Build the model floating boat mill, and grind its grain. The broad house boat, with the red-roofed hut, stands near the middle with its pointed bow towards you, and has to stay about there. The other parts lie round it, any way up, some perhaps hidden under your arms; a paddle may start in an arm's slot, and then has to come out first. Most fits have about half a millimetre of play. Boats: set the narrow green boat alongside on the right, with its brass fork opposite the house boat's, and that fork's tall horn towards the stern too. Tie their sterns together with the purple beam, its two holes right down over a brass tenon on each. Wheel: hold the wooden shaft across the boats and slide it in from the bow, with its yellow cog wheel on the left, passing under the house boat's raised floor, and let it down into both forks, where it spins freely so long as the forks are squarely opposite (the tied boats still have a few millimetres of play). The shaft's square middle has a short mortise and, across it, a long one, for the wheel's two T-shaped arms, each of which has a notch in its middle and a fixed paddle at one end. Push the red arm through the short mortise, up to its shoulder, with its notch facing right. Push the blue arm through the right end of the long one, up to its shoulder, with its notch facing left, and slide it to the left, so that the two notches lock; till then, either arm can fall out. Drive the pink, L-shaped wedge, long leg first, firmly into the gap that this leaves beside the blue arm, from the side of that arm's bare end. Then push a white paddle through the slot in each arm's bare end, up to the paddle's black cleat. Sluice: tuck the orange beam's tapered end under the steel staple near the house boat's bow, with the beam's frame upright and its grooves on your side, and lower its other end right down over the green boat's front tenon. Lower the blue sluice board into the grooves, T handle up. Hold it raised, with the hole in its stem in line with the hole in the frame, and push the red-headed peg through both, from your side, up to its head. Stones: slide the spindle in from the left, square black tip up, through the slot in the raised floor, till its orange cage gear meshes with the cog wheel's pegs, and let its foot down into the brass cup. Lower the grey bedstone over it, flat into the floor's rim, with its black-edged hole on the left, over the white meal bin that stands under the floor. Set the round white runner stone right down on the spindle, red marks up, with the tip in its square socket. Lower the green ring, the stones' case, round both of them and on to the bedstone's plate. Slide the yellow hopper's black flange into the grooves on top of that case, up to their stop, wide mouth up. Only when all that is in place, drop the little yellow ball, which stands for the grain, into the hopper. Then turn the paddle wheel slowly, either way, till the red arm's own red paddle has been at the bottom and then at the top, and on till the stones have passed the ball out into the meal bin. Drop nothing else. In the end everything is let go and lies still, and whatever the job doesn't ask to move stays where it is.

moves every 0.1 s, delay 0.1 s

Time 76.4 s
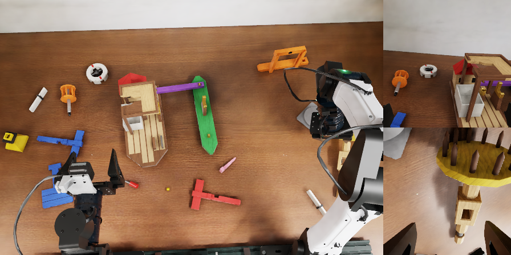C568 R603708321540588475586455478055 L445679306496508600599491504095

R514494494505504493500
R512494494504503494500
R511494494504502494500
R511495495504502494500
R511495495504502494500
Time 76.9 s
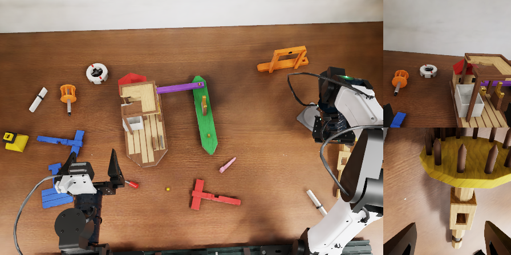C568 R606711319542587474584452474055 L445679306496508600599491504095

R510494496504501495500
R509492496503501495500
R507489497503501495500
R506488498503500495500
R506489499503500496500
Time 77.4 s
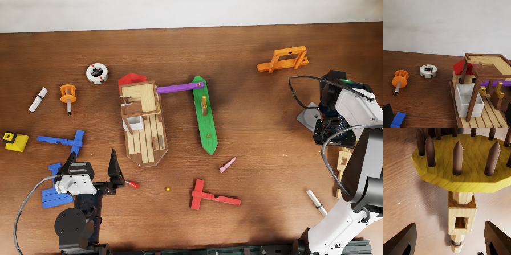C568 R607713318543587474583451473055 L445679306496508600599491504095

R506489499503500496500
R506489499503500496500
R506489499503500496500
R506489499503500496500
R506489499503500496500
R505490499503500496500
R503493499502500497500
R502497499
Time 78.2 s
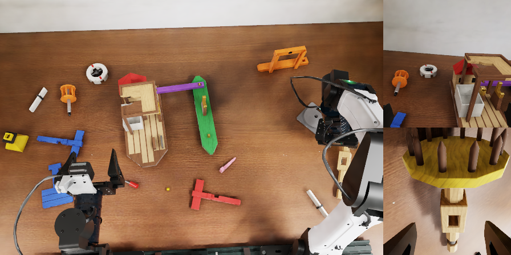C568 R609710318545586476582449472055 L445679306496508600599491504095

hold
hold
hold
R497497498507496499500
R494495496514492498500
R493491491517488497500
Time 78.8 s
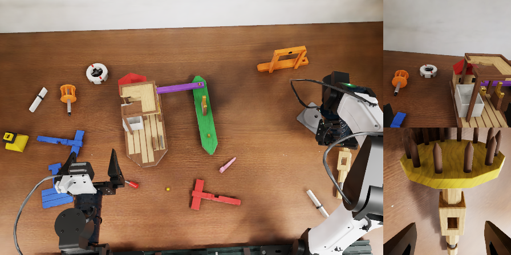C568 R609711318547586482581450469055 L445679306496508600599491504095

R493491489516486497500
R491495487514485496500
R490498487513484495500
R489500487513484494500
R489500487513484493500
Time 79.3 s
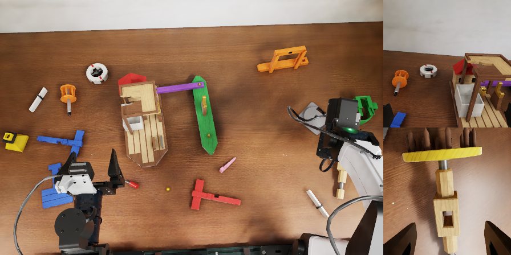C568 R608707313554582519582454465055 L445679306496508600599491504095

R489502486512484492500
R490504486512484492500
R493508489510486492500
R495511492508488492500
R498514497502491495500
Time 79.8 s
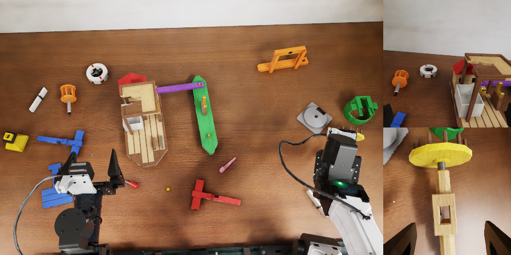C568 R606707309559567545581453465055 L445679306496508600599491504095

R499515500498493498500
R500513504497494500500
R499514504496495501500
R499515504496495502500
R498514504497495502500
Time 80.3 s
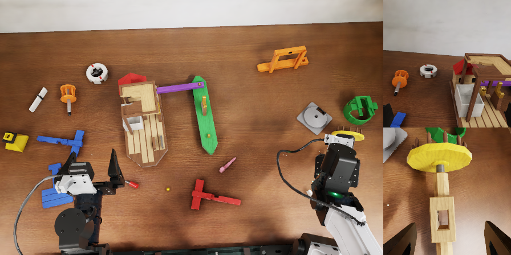C568 R608709310560562550580450466055 L445679306496508600599491504095

R497513503497495502500
R495511501497496502500
R494510501497496502500
R494508502497496502500
R495508502497496502500
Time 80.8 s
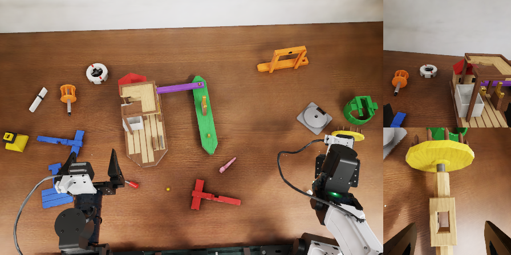C568 R609710310560562551580450467055 L445679306496508600599491504095

R495508502497497503500
R495508502497497503500
R495507502497497503500
R495507502498497502500
R495507503498497502500
R495507502497497502500
R495507502497497503500
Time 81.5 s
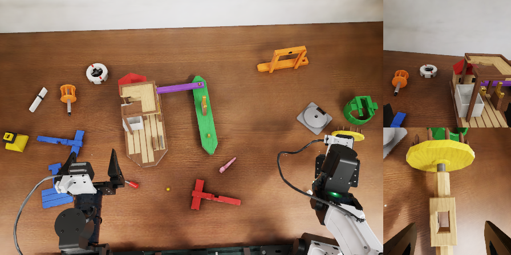C568 R609710310560562551580450467055 L445679306496508600599491504095

R495507502498497502500
R495506502498497502500
R495507502498497503500
R495507502498497503500
R495507502498497502500
R495507502498497502500
R495507502497497502500
R495507502497497502500
R495507502497497502500
R495507502497497502500
R495507502497497502500
R495507502497497502500
R495507502498497502500
R496505502498497502500
R496502502499498502500
R497502502
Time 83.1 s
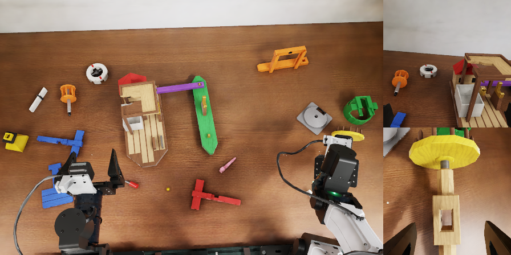C568 R608712310559564550581450469055 L445679306496508600599491504095

R497501503
R498500503
R498500503
R498497510494502504500
R499494518488506507500
R501483529488509508500
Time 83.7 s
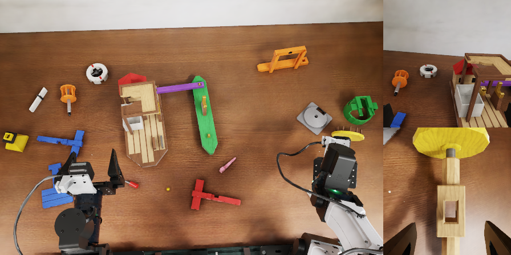C568 R608715308557571543582450474055 L445679306496508600599491504095

R501474536491511507500
R500475533491513506491
R499477530490514505491
R501481526492513503495
R502485524494512502500
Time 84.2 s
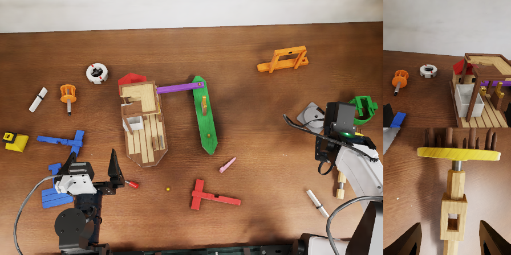C568 R607709315551585514585452478047 L445679306496508600599491504095

R504492518497509500500
R505497515501506499500
R506500510502504498500
R507501508501503498500
R508501508501503498500
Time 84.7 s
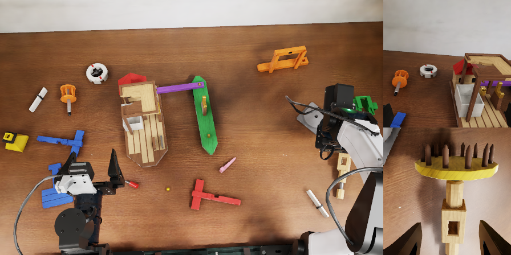C568 R608709319550587504584452475046 L445679306496508600599491504095

R508500509502503498500
R508497509503503498500
R507496509503502498500
R506495509503502498500
R505495509502502498500
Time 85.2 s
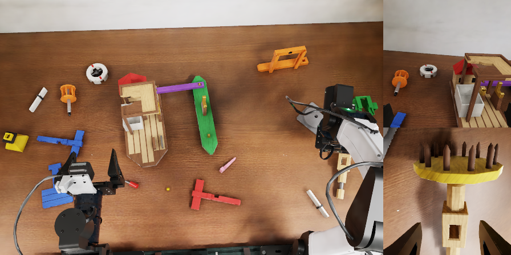C568 R608711319550587503584452474046 L445679306496508600599491504095

R505495508502502498500
R505495508502502498500
R505495508502502498500
R505494508503502498500
R505494508503502498500
R505494508503502498500
R505494508503502498500
R505494508503502498500
R504495507502502499500
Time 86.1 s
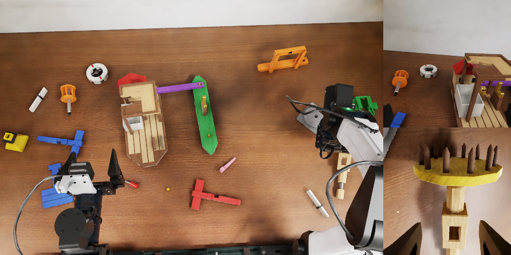C568 R609710320550586503584452474046 L445679306496508600599491504095

R503497504
R502499502
R501500500
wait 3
R496497493506496498500
R491493486513492496500
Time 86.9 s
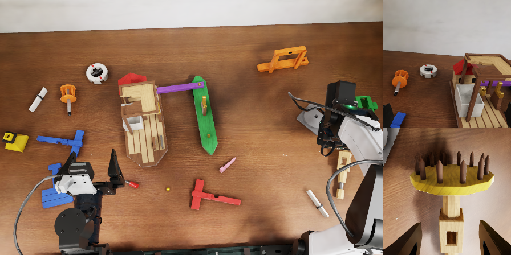C568 R610709322551586505583452471046 L445679306496508600599491504095

R487492474516488494500
R487492469515486493500
R485499470514485492509
R485506471511485492509
R487509477505488494505
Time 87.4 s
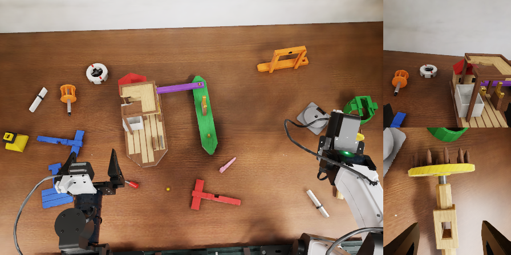C568 R608705315557575535582455465053 L445679306496508600599491504095

R491513481503489494500
R494514486505490494500
R494515486502491495500
R496516490499493497500
R498515495498494499500
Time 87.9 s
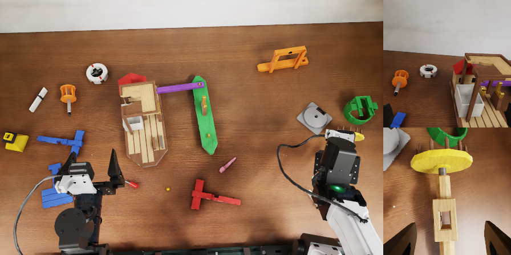C568 R607707310559565548581452466055 L445679306496508600599491504095

R499516496497495500500
R499520496496495501500
R498521497496495501500
R496520496496495501500
R494517494495495501500
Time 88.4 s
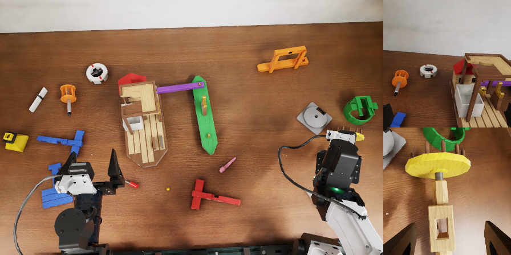C568 R609708312560562550580451465055 L445679306496508600599491504095

R494514493496495502500
R494513494496495502500
R493512494497496502500
R492512494497496502500
R493512494497496502500
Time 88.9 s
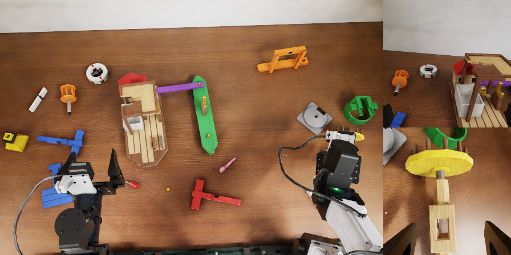C568 R609709312560563550580451466055 L445679306496508600599491504095

R493512494497496501500
R493512494497496501500
R493512494496496501500
R493512494496496501500
R493512494496496502500
R493512494497496502500
R493511494497496501500
R493512494497496501500
R493512494497496501500
R493512494496496502500
R493512494496496502500
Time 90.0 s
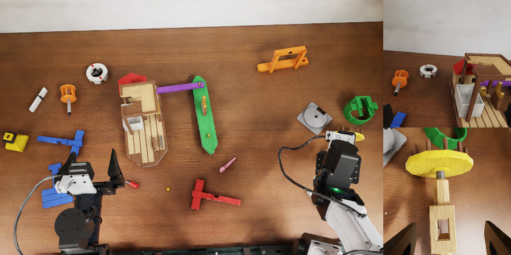C568 R609709312560562550580451466055 L445679306496508600599491504095

R493511494496496501500
R493511494496496501500
R493511494496496501500
R493511494496496502500
R493512494496496502500
R494510495497496501500
R494509495498496501500
R494509496498497501500
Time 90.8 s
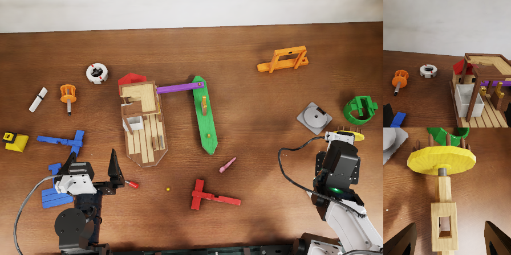C568 R609710311559563550581451468055 L445679306496508600599491504095

R496506497
R498503499500499500500
R497503499
R497503499
R498504498
R498503497
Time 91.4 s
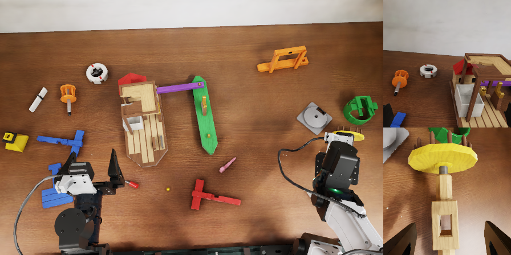C568 R609710311559564550581450468055 L445679306496508600599491504095

R498504498
R498503498
R498504497
R498503498
R498503498
R498503498
R498503498
R498503498
R498503498
R498503498
R498503498
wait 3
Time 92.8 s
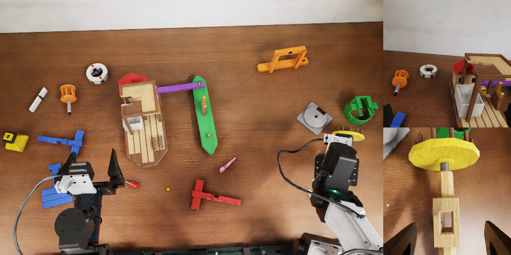C568 R609711310559564550581450468055 L445679306496508600599491504095

hold
R499498508494502504500
R499495517487506508500
R500486527486509509500
R501475536491511508500
R501475532490513506491
R500477528489514505491
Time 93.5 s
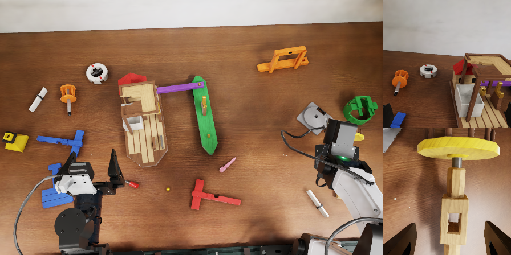C568 R607711314552582523585452478051 L445679306496508600599491504095

R502481525491513503495
R503484522493513501500
R506492517497510499500
R506496514501507498500
R507499509501504498500
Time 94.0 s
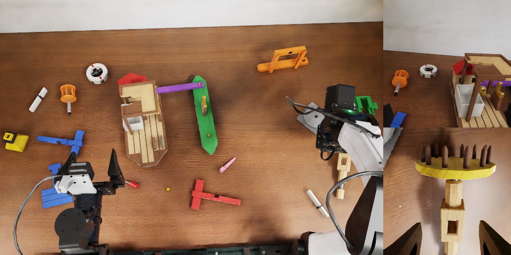C568 R607708319550587505585453475046 L445679306496508600599491504095

R508499508501504498500
R510500509501503498500
R510499509502503498500
R509497509502503498500
R507495508502502498500
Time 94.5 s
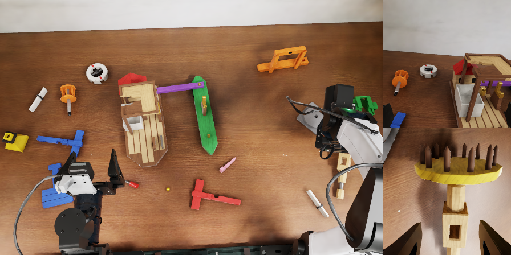C568 R608710319550587503584453474046 L445679306496508600599491504095

R506495508502502498500
R506494508502502498500
R506495507501502498500
R506495507501502498500
R506494508502502498500
R506494508502502498500
R506494508502502498500
R506494508502502498500
R506494508502502498500
R506494507502502498500
R505495506501502498500
R503497503
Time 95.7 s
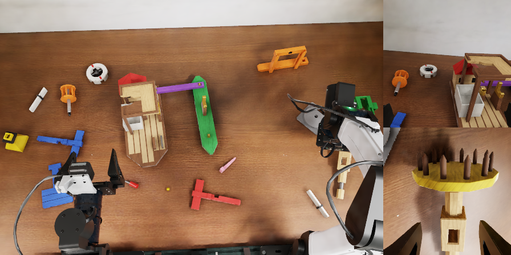C568 R609710320550586504584452473046 L445679306496508600599491504095

R503498502
R502498501
R502498501
R502498501
R502498501
R502498501
R501498501
R501499500
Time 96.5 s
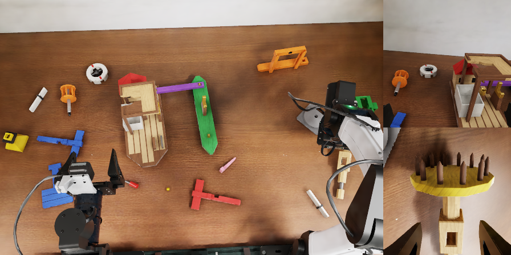C568 R610709321551586504583452472046 L445679306496508600599491504095

hold
hold
hold
R495496492506496498500
R491492486513491497500
R487492475517488495500
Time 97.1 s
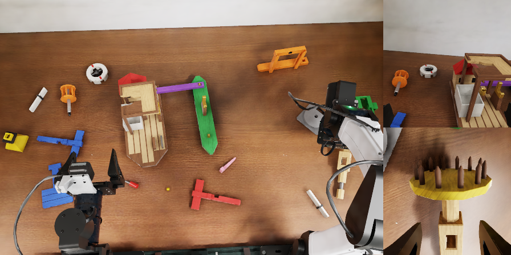C568 R610709321552585508582452470046 L445679306496508600599491504095

R486493471516486494500
R484500470514485493509
R484506472512484493509
R487508479506487494505
R490513483504489495500
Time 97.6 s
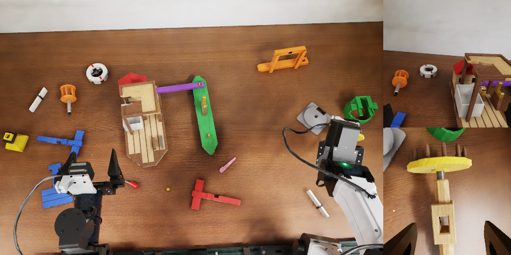C568 R607705312558572539581453465055 L445679306496508600599491504095

R492515487505489495500
R492515487503491496500
R495515492500492498500
R497515497499493499500
R498516499499494500500
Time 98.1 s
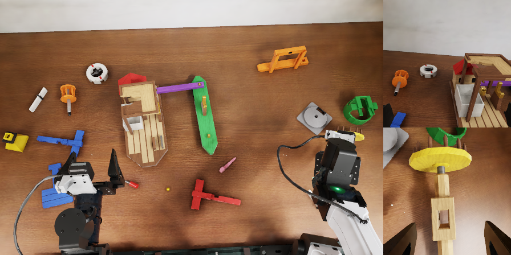C568 R607706310559564548580451466055 L445679306496508600599491504095

R498520497497494501500
R497520497496494501500
R496518496497494501500
R494515496497495501500
R493514495497495502500
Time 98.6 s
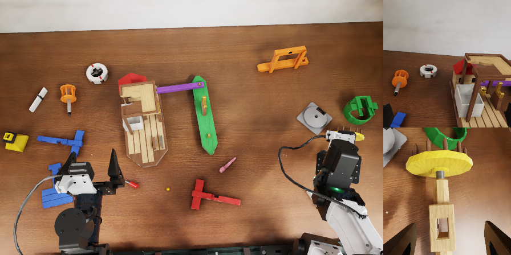C568 R609709312559563550580451467055 L445679306496508600599491504095

R493512495497496502500
R493511495497496502500
R494511495497496501500
R494511495497496501500
R494511495497496501500
R494510495498496501500
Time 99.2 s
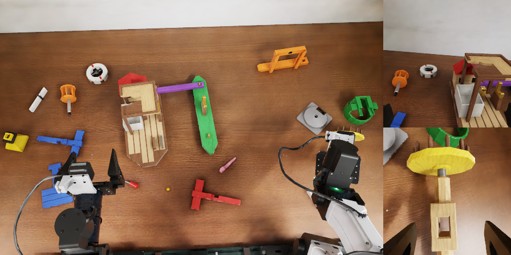C568 R609710311559564550581451467055 L445679306496508600599491504095

R494510495498496501500
R494510495498496501500
R494510495498496501500
R494510495498496502500
R494508496498497501500
R495506497499497501500
R495506497499497501500
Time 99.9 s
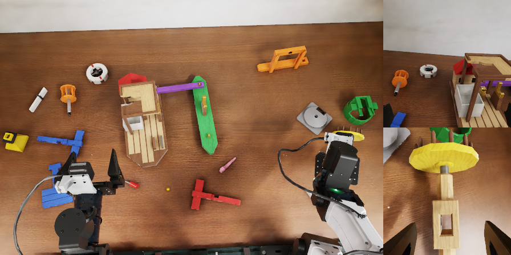C568 R608711311558564550581451469055 L445679306496508600599491504095

R496506497498497501500
R495505498499497501500
R495505498499497501500
R496505497499497501500
R496505497499497501500
R496505497
R496505498
R496505497
R496503498
R497502499
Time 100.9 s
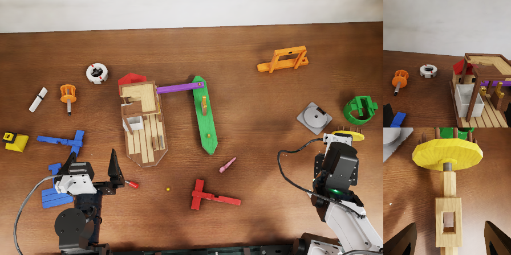C568 R608712310557565550582451470055 L445679306496508600599491504095

R497502499
R497502499
R498499508494502504500
R498495516487505508500
R500486526486509509500
R501475534491511507500
R499476530491513505491
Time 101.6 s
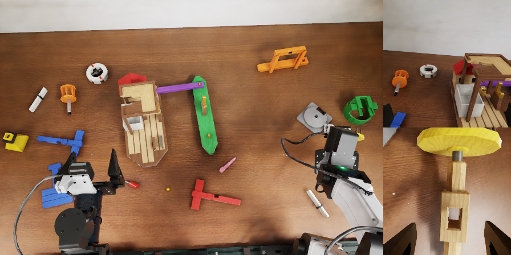C568 R608713312553579531585452477055 L445679306496508600599491504095

R499479526489513504491
R500482523491513502495
R502486522493512500500
R504493516497509499500
R505498512501506498500
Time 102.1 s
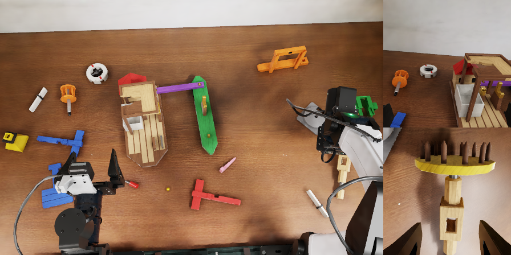C568 R608708319550587505585453475046 L445679306496508600599491504095

R505500507501503498500
R506500506501502498500
R507501507501502498500
R508501507501502498500
R507499506501502498500
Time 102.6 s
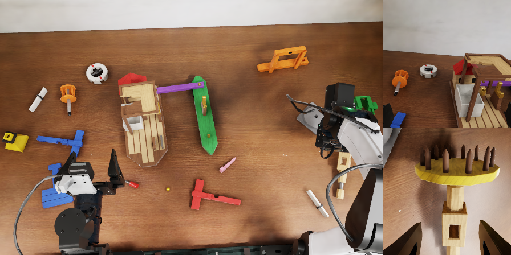C568 R608710319549587503584453474046 L445679306496508600599491504095

R505496507502501498500
R504495508502501497500
R504495507502501497500
R504495507502501498500
R504494507502501498500
R504494507502501498500
R504494507502501498500
R504495507502501498500
R504495507502501498500
R503496505
